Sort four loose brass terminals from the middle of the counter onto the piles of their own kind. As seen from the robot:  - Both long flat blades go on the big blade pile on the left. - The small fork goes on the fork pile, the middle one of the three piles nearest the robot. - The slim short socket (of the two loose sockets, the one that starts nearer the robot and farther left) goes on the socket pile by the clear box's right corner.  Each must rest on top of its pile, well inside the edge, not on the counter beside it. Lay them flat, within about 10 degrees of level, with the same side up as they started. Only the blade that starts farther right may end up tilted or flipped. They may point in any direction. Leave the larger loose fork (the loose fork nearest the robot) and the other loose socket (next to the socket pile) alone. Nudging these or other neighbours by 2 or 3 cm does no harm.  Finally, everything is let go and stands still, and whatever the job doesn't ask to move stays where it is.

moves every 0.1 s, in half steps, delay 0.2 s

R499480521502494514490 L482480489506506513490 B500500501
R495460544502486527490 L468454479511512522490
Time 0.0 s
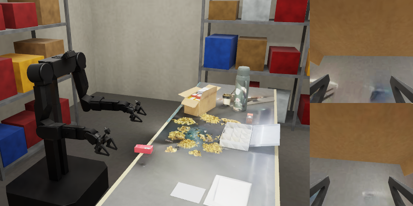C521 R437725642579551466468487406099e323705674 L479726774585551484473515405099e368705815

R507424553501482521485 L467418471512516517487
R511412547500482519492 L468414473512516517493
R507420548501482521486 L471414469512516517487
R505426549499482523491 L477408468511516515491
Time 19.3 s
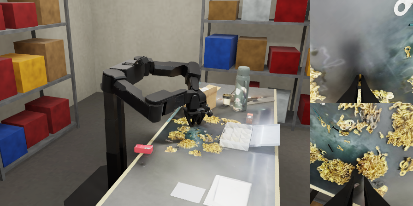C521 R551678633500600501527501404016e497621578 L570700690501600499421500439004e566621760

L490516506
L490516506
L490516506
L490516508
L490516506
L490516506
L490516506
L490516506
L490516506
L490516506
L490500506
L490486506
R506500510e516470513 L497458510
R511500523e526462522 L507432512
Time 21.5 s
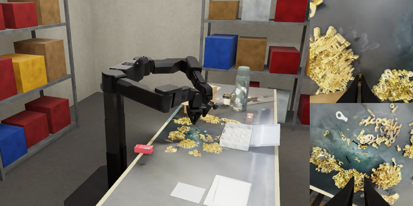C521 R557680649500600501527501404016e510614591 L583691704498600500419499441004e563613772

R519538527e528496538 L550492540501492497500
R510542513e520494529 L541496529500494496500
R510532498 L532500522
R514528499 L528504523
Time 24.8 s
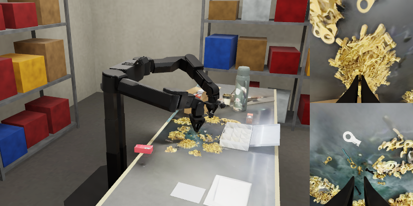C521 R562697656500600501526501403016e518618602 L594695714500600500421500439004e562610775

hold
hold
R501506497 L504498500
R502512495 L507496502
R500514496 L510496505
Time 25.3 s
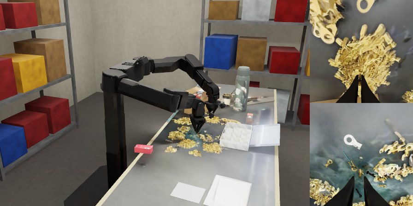C521 R563698657500600501526501403016e519619603 L594695714500600500421500439004e562610775

R499512496 L508496503
R498512494 L503498503
R495514493
R495510493500502500495 L503498501500500500514
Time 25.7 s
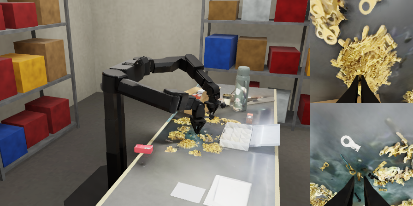C521 R563700657500600501526501403016e519620603 L595695714500600500421500439004e562610775

R495510493500502500495 L502498499500500500510
R495510493500500500495 L502498499500500500505
R495510493501502502495
R493510494501502502495
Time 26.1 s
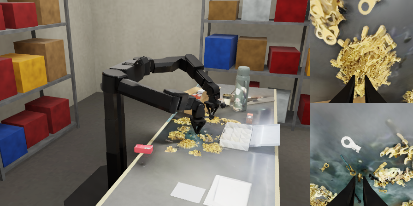C521 R563700657501600501526501404012e519620603 L595695714500600500420500439015e562610775

R492508490499502503495
R493506492499502503495
R493506492499502503495
R494506491501502502495
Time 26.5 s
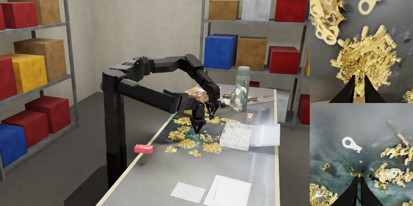C521 R563700657501600501527501404005e519620603 L595695714500600500420500439015e562610775

R494508491501502502509
R493508492
R493506494
R493506494
R493506494
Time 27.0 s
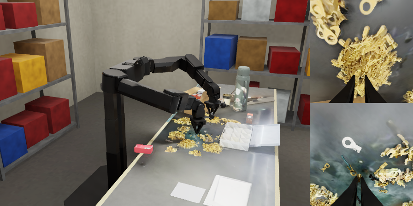C521 R563700657501600501527501404005e519620603 L595695714500600500421500439015e562610775

R493506494
R493506494
R493506494
R493506494
R494506496
R494506496
R494506496
R494506496
R494506496
R494490496
R494474496
R502450484 L499486498
R509428475501496497500 L499472496500498500500
R525432454500494494500 L492474475500494500500
R530454439500494496500 L484486455498492501500
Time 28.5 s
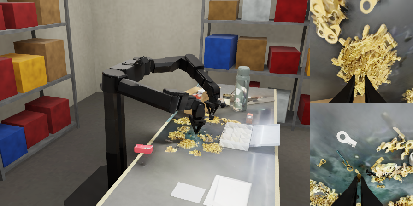C521 R562698654498600500526501403005e518619601 L595693714499600501421500439015e562610774

R531474426501496497500 L471494438498496501500
R528480444 L474498450
R531480436496504495500 L471502447498500501495
R533480436498496494500e486470486 L470502439498490501495
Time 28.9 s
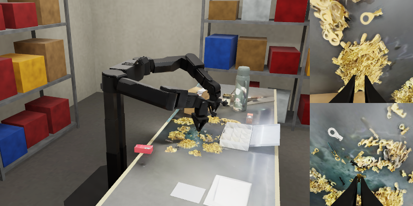C521 R565692644498600502532503405005e514613595 L595690707500600501426501433015e563608770

R542480415497498493500e484470482 L459504417499494503495
R534478427496504495500 L464506437499500503495
R530480434497504497500 L464510441499498503495
R530482439499496496500 L462514436500490504500
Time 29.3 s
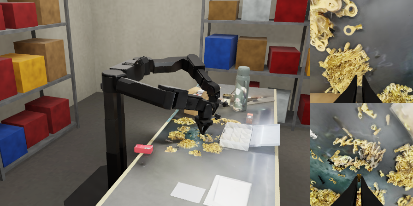C521 R569692635499600502536502407005e512611593 L592688698501600501432502427005e565608763

R536480423498500494500 L452516418500492504500
R531480436496502495500 L461518440
R527482442496502495500 L466516447500496504500
R524484447 L468514440500488504500
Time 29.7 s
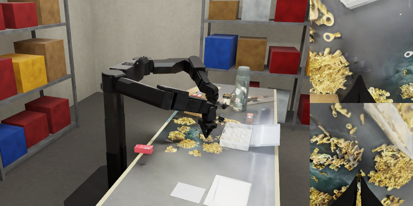C521 R572692625498600502539503408006e510611591 L588688686501600501438502422000e567610753

R527484438497502497500e498482501 L462516420499488503500
R523486450e501482502 L466516440499494503500
R523486459498504494500 L471516447500494504500
R522488474500498494500 L470516441500486504500
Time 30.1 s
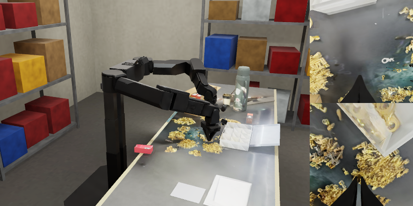C521 R574693617498600501541502409006e510611590 L583688675501600501444501417000e568611742

R519494471 L468516431499488503500
R516498476 L462516431499492503500
R510504487 L471516449500490504500
R507504497 L477516458500492504500
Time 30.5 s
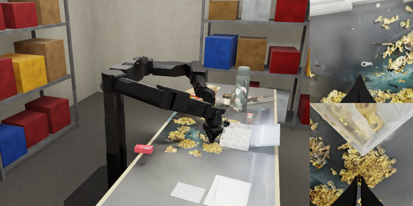C521 R577694611499600502541502409006e510611590 L579688662501600501453501412000e567614731

R508500499 L481516469501494502500
R509494496 L481520473
R507490497 L480522478500496504500
R508490499 L482524481500496504500
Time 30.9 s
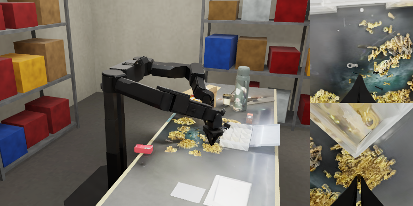C521 R577696611499600502541502409006e510612590 L577688656502600501457501410000e566615724

R508488499 L482522481
R508490499 L484518487
R508488499 L486522491
R508488499 L488528496
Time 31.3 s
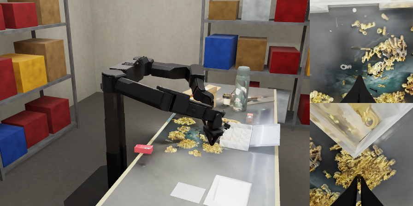C521 R577696611499600502541502409006e510612590 L576689653501600500458501409000e565616721

R508490499 L487534499
R508488499 L486528497
R508488499 L486520497
R508490499 L488514496
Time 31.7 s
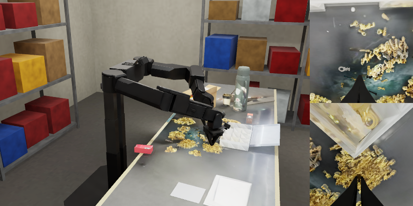C521 R577696611499600502541502409006e510612590 L576691653501600501459501409000e565618720

R508488499 L488514496
R508488499 L488514496
R508488499 L488514496
R508490499 L488512496
R508488499 L495506498
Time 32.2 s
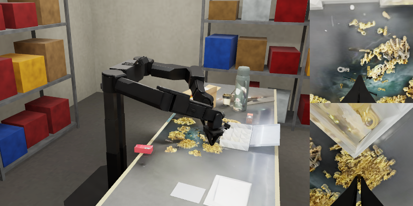C521 R577696611499600502541502409006e510612590 L575693653500600501459501409000e565619720

R508488499
R508490499
R508490499
R508490499
R506490500
R506490500499498498514
R507490502499498498510
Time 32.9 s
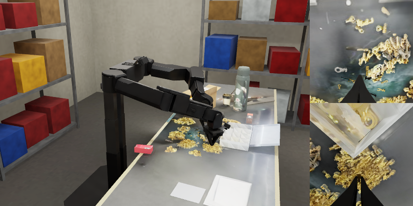C521 R577696610499600501541501409006e510612590 L574693653500600501459500409000e565619720

R506490500499500498505
R506490500
R506492500
R506492500
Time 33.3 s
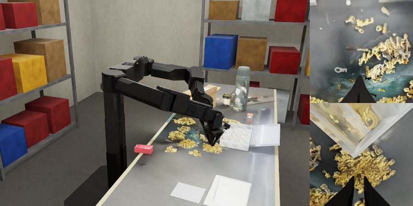C521 R577696610499600501541501409016e510612590 L574693653500600501459500409000e565620720

R506478500
R507466502
R509460484 L500488500
R510460464 L500476500
R509472447 L493470481
R509480430500506496500 L487470462
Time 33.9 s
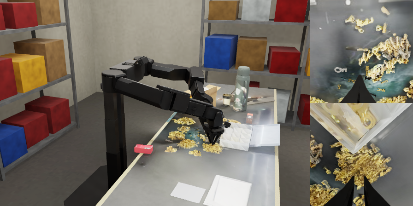C521 R577693610499600500543501410016e510611590 L574693653499600501459500409000e565620719

R510482449499506496500 L486488454
R507486474499506498500 L494510462
R504488494 L503528486
R506488498 L502540499
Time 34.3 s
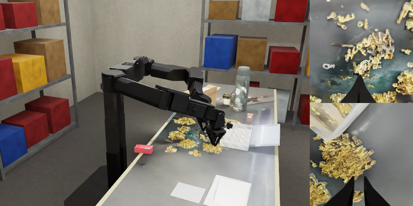C521 R578691601499600501542501409016e508610589 L571692645500600500457500410000e564620714

R504490499 L500534506
R504490499 L503522503
R504490499 L504514500
R504490499 L503516501
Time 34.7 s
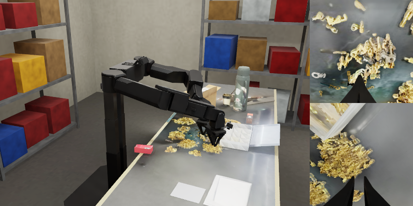C521 R578691601499600500542501409016e508610589 L571698645499600500458500409000e563624712

R504490499e501486504 L497516497
R504488499e501486504 L492514490
R504486499 L488514485
R507484502 L485514484
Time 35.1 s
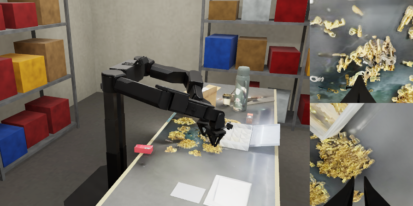C521 R577692600499600500542501409016e508610589 L571698643500600499459500409000e562624711

R507486502 L489502494
R507486502 L492490501
R504488500 L498482518503498501518
R504490500 L507474529500498500518
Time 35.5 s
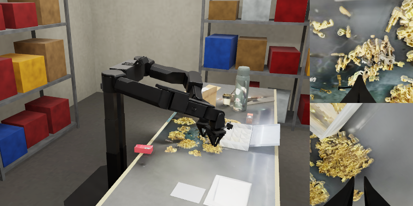C521 R578691600499600500542500409016e508609589 L570698641500600499459500409000e561625709

R505490502 L505478524500502500512e511492528
R505490502 L518482529
R504490500 L513488523
R504490500 L507494528
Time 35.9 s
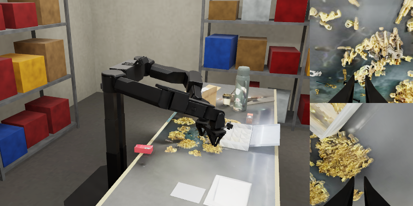C521 R578691600499600500542500409016e508609589 L570697644500600501459501409017e562625712

R504492500 L508494527
R503496501 L508494525
L507494519
L505498513
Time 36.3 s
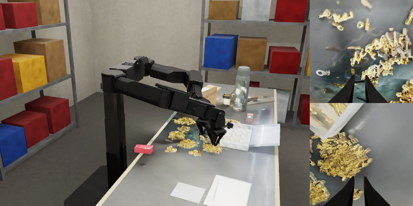C521 R578690600500600500542500409016e508609589 L570697648500600501458501409017e563624714

L504504509
L503508507
L502506510
L502504510
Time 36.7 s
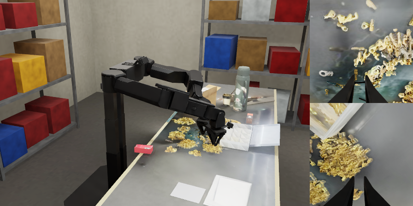C521 R578690600500600500542500409016e508609589 L571697648500600501458501409017e564625716

L504500509
L506500509
L506500509
L506500509
L505500507
L504500509
L502500506
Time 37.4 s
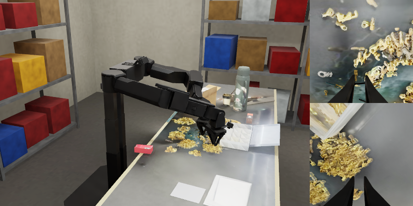C521 R578690600500600500541500409016e508609589 L571698649500600501459501409017e564625716

L501500504
hold
hold
hold
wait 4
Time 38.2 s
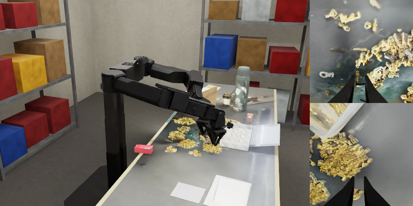C521 R578690600500600500541500409016e508609589 L571698649500600501459501409017e564625716

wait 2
L500502504
L498508507
L498514505
L494518502
L494520502
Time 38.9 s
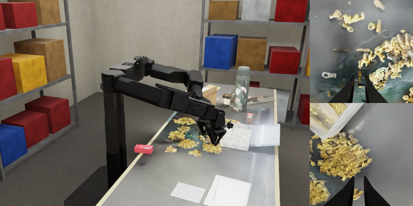C521 R578690600500600500541500409016e508609589 L572699650500600500459501409017e564626717

L498520505
L498518507
L500516506500498500495
L498514507501498502495
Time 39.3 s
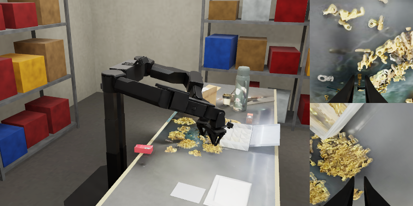C521 R578690600500600500541500409016e508609589 L571701650500600500459500409017e564627717

L498514505501500502495
L496514501501500502495
L497514503503500501495
L494514500502500499495
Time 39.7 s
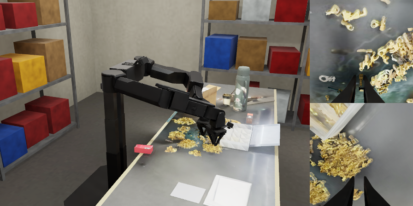C521 R578690600500600500542500409016e508609589 L572701651500600500459500409010e564627718

L494514500500500500495
L494514500
L493514498
L494516500
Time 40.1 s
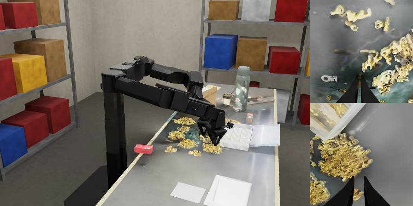C521 R578690600500600500542500409016e508609589 L572701652500600500460500408004e564627719

L494516500503502501509
L494516500
L493514498
L494514500
L494514500
L494514500
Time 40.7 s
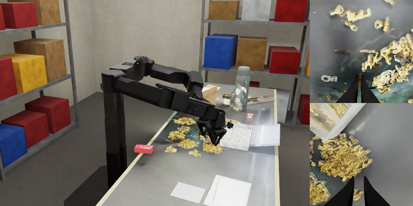C521 R578690600500600500542500409016e508609589 L572701652500600500460500409004e564626719

L494514500
L494514500
L494514500
L494514500
L494514500
L494514500
L494514500
L494500500
L494486500
R494500511500494500500 L497460503
R488500524500488500500 L501436504
R479498540500482500500 L522434528498500494500
R471502552501476502500 L535450551498498494500
R467506543499476503500 L528472560
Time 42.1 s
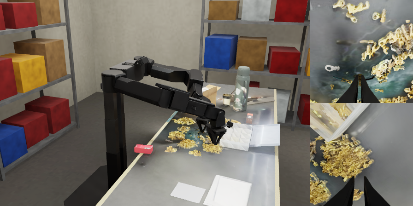C521 R578689602501600501544501410016e508608589 L571695653498600501459500409004e565623721

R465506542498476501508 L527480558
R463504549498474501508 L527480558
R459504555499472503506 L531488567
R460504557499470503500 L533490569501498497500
